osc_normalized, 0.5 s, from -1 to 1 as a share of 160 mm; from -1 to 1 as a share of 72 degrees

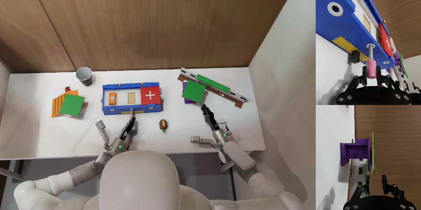R 515 -290 91, 93 37 0, 0 0 100, 24. L 474 77 61, 88 -41 -24, 0 -50 87, 18. Camera 1 -25 1228, 43 -2 -90, -3 -100 1

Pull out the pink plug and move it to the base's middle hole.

[0.000, 0.000, 0.000, 0.000, 0.000, 0.000, 0.33, 0.066, 0.002, 0.001, 0.000, 0.000, 0.000, 1.00]
